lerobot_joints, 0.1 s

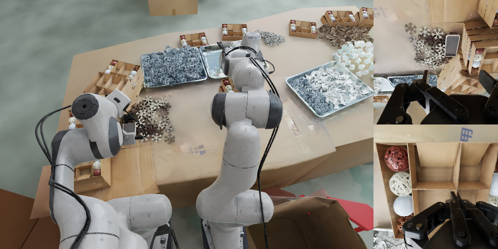R joints -7 33 -11 -89 3 123 -29, 673 -364 175, 0 -4 -100, -18 98 -4, 2. L joints 3 -62 7 -161 3 126 5, 347 230 387, 45 1 -89, -2 100 0, 88. Camera -158 -11 1125, 54 -2 -84, -7 -100 -2
{"right_j1.pos": -7.1, "right_j2.pos": 32.7, "right_j3.pos": -10.8, "right_j4.pos": -88.9, "right_j5.pos": 3.4, "right_j6.pos": 122.6, "right_j7.pos": -29.1, "right_grip.pos": 2, "left_j1.pos": 3.4, "left_j2.pos": -62.2, "left_j3.pos": 7.2, "left_j4.pos": -161.0, "left_j5.pos": 3.1, "left_j6.pos": 126.2, "left_j7.pos": 5.0, "left_grip.pos": 100}

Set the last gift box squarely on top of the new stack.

{"right_j1.pos": -8.9, "right_j2.pos": 37.1, "right_j3.pos": -9.2, "right_j4.pos": -84.3, "right_j5.pos": 5.7, "right_j6.pos": 121.5, "right_j7.pos": -31.8, "right_grip.pos": 0, "left_j1.pos": 3.4, "left_j2.pos": -62.2, "left_j3.pos": 7.2, "left_j4.pos": -161.0, "left_j5.pos": 3.1, "left_j6.pos": 126.2, "left_j7.pos": 5.0, "left_grip.pos": 100}
